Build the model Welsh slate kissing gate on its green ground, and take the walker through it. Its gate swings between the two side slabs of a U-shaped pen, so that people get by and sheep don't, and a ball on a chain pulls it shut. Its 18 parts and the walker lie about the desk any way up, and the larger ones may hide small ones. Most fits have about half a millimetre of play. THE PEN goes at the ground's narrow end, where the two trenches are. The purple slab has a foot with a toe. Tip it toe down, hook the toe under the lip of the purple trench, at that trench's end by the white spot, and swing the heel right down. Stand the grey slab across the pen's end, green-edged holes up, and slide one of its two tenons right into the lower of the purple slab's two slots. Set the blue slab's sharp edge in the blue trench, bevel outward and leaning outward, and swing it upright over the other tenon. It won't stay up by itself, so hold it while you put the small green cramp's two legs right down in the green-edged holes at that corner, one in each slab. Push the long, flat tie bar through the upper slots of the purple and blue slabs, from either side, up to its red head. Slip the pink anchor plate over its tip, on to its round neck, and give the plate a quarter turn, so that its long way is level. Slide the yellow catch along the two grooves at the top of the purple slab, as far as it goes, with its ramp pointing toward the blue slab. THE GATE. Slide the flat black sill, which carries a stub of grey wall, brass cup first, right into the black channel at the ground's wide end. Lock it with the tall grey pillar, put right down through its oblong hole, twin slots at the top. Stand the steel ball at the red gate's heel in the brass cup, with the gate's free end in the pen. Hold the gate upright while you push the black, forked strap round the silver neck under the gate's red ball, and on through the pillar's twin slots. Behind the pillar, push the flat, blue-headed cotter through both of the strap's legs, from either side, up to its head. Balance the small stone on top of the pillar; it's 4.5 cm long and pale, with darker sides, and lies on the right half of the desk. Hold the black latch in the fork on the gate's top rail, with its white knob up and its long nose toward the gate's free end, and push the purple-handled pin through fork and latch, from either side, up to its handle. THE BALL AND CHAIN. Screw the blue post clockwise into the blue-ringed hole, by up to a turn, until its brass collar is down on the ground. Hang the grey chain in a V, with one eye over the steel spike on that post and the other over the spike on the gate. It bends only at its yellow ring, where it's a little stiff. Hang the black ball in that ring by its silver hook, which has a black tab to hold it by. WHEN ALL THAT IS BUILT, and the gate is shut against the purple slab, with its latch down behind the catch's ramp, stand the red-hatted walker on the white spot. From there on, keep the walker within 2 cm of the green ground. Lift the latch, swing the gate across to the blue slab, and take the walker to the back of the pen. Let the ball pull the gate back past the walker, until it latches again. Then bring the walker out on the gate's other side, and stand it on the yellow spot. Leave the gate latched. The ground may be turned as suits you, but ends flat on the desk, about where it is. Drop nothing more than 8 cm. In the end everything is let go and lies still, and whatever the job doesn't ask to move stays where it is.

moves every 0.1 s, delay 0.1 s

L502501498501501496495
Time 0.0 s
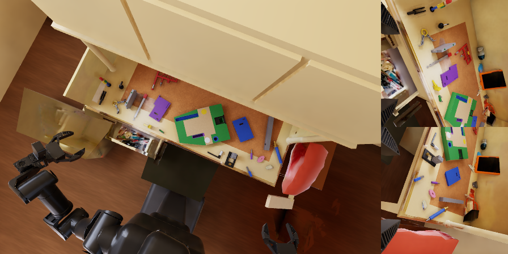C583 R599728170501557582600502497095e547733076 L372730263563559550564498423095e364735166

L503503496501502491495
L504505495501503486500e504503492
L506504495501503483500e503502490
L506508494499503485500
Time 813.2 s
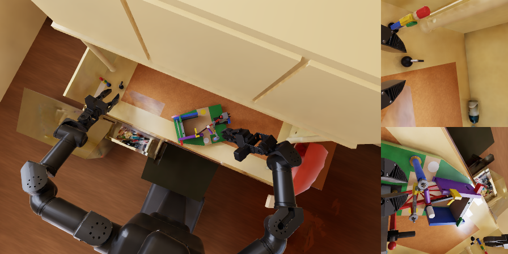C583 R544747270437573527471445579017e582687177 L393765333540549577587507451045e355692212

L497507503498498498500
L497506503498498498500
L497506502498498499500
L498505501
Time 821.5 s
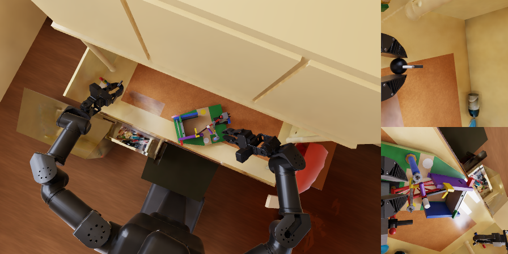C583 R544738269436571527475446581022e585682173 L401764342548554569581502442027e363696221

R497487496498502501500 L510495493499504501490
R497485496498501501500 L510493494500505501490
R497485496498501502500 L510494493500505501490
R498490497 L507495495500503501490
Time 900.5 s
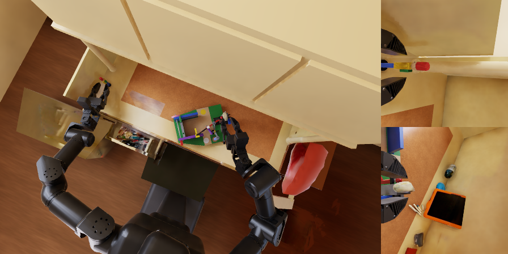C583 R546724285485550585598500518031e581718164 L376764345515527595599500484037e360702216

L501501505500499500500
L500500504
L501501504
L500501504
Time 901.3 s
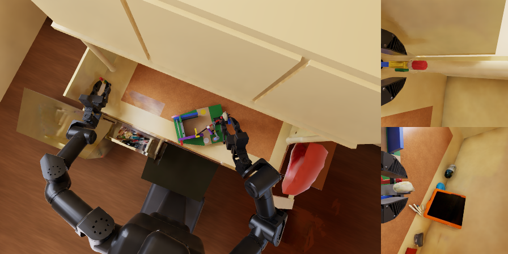C583 R546724285485550585598500518031e581718164 L377765348514527595599500485037e362704218

L500501503
L500500503
L501500503
L500501504
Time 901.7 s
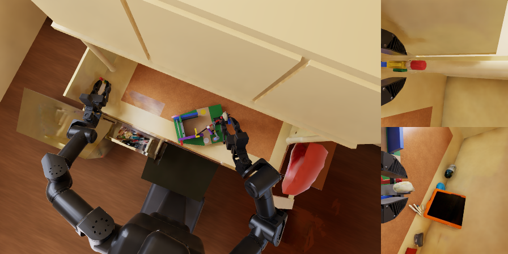C583 R546724285485550585598500518031e581718164 L377765349514527595599500485037e363705219

L500501504
L500500503
L500500501500499499463
L500500500500499499463
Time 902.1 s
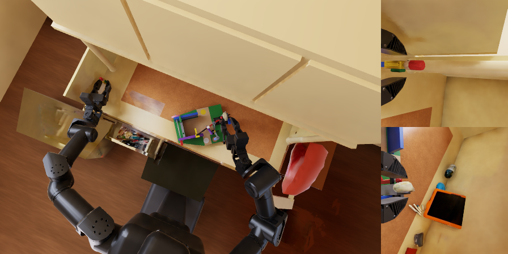C583 R546724285485550585598500518031e581718164 L377765351514527595599500486031e364705220

L500500500500500500474
L500500500500500500482
L500500500500500500482
L500500500500500500482
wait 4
L500494500
L500488500
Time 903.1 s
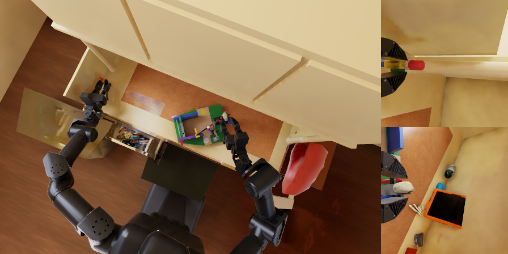C583 R546724285485550585598500518031e581718164 L377765351514527595599500486018e364705220

L499489501
L500489500
L500487500
L499483501
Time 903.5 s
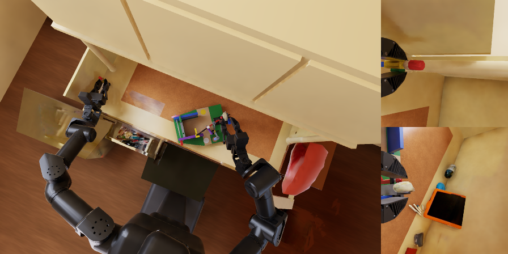C583 R546724285485550585598500518031e581718164 L377761350514527595599500486018e363703219

L500486501
L500487500
L500486500
L499489501
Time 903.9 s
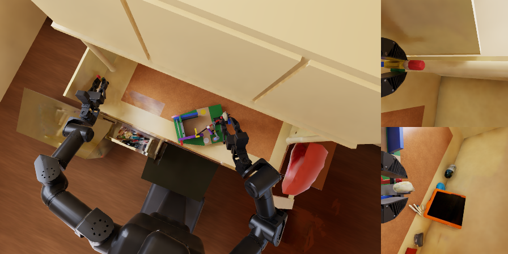C583 R546724285485550585598500518031e581718164 L377756351514527595599500486018e361700217

L500495501
hold
hold
hold
R499498496498499500538 L500494497
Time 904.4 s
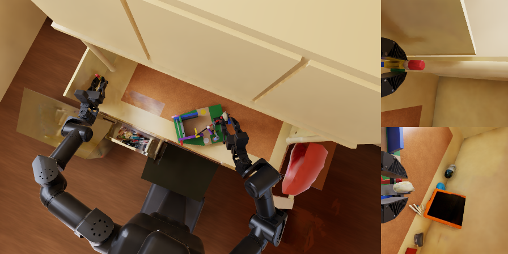C583 R546724285485550585598500518031e581718164 L377754351514527595599499486018e360698217

R498495492497498501538 L501489494
R499492492498498501529 L502486494
R499493492497498501512 L503486494
R500495494 L502490496
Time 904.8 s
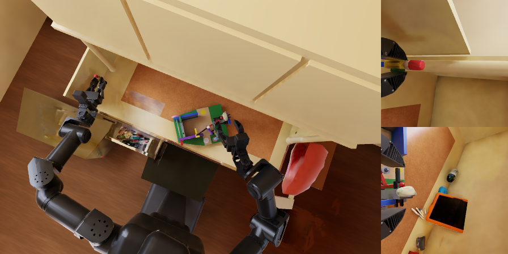C583 R544722282481553582598502521067e582716165 L377750349513527595599500486018e358696215

R501496494498499501500 L502491494501501500490
R498499490497497502500e508491495 L504491491500502500490
R500498489497498502500e510489494 L503491490
R500499489497498501500 L504490490
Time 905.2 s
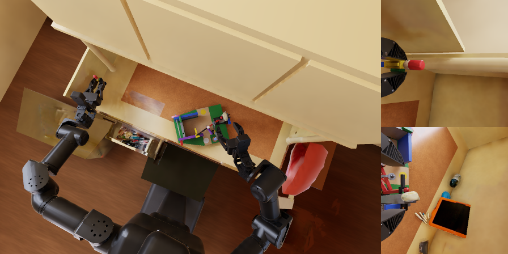C583 R543721279477556580597506524069e583714164 L378746346515527595599500485018e355693212

R499499489496498501500 L505490490501502500490
R499498488496498501500 L505490490
R500497489497498501500 L504491489
R500498490497498501500e510487493 L504492490499501500490
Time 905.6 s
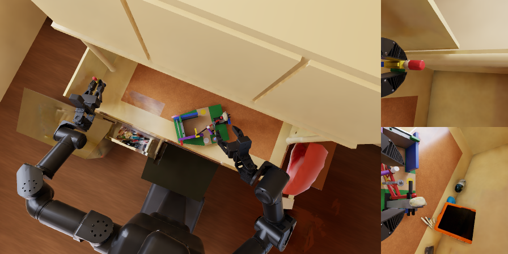C583 R541720274473559576596509527069e585711163 L380742342516526595599500483018e353689208

R500500490497498501500e511486491 L505492490
R500503488497498501500 L505491490500501500490
R497504487497498501500 L506492489
R497503486497498501500 L506492489501501500490
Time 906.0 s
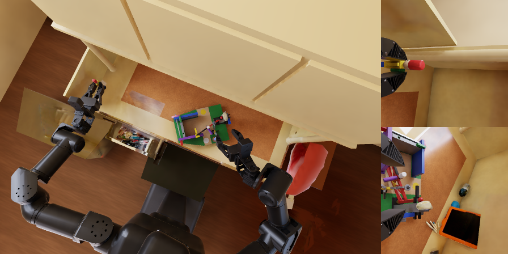C583 R541720269469562572595512530069e588707161 L382739337518527595598500482018e351686205

R498503486497498501500 L507492489
R499504487497498501500e508490490 L506493489500501500490
R498504487497498501500e509489489 L506494488
R498503486497498500500 L505493489500502500490
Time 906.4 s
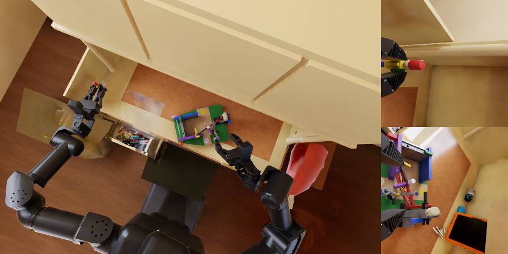C583 R539721264466564569593515532069e590705158 L384735333519526595598500481018e349683201

R497504487497498501500 L507493489
R498507488497498501500 L507493489
R498509488497498501500 L508494489
R498509487496497501500e505494491 L508493489
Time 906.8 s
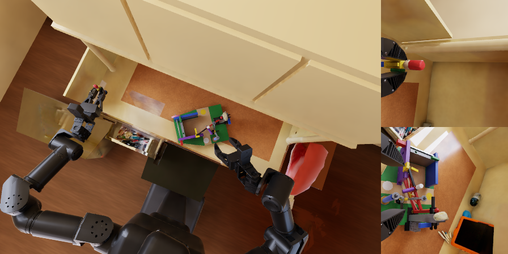C583 R538723259463566565592518534069e592703155 L387733328520526594598500479018e348680198

R498508487496497501500e506492490 L508493489500501500490
R499506488497498501500 L508493489
R498507488497498501500 L507493489500501500490
R498508488497498501500 L508494489
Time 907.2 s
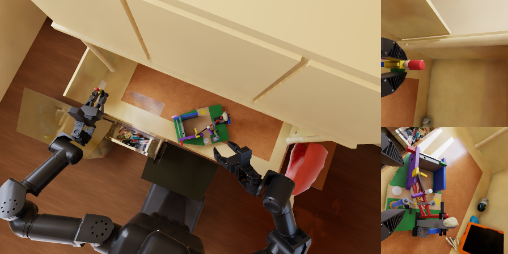C583 R537725254459568561590521537069e594702152 L390730324521526594598500478018e347678195

R498510488497498501500 L508494489500501500490e500489495
R499512489497498502500 L509494489e500489496
R499512490497498502500 L508497489500501500490
R500513491497498501500e504495492 L509497488
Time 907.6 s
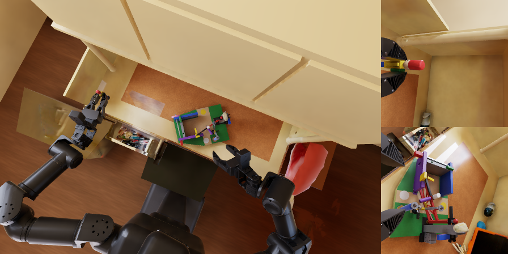C583 R536729250456570557589525539069e594702150 L393727319522526594597500477018e347674192

R500512491497498501500e504494492 L508496488500501500490
R501512491497498500500 L508497488
R499511491497498500500 L508497489
R499513490497498501500 L509497489499501500490
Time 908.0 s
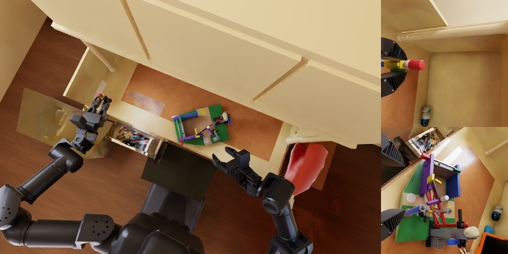C583 R536733247453571553587528540069e595701148 L397725315523526594597500476018e347672190

R500514492497498501500 L509496489
R501515494497498501500 L509496490
R500514494497498501500 L510496490500501500490
R501515494497499501500e502497496 L510496489
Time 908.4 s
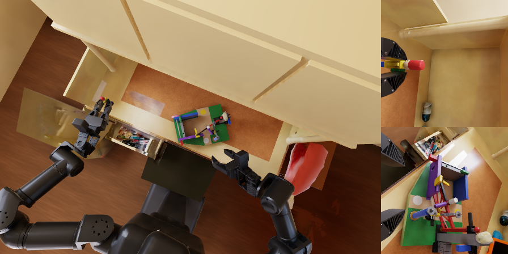C583 R535738244450572548585531542069e595702146 L400724310524527593597500475018e346670188

R501515495497499501500e502496495 L509495489
R502514495497498500500 L510495489500501499490
R501513495497498501500 L510495490
R501514495497499501500 L509496490500501500490
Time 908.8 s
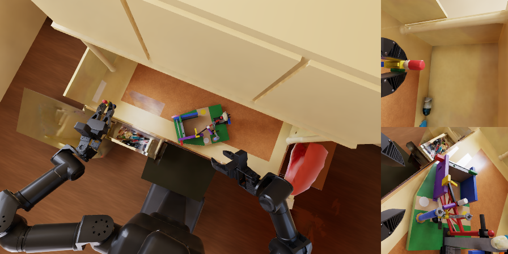C583 R535743242448573544584533543069e595702145 L404722306525526593596500474018e346668186

R501516495497499501500 L510496490
R501516496497498501500 L510496490
R501515497497498501500 L511496490500501500490
R500515497497498502500 L511497490
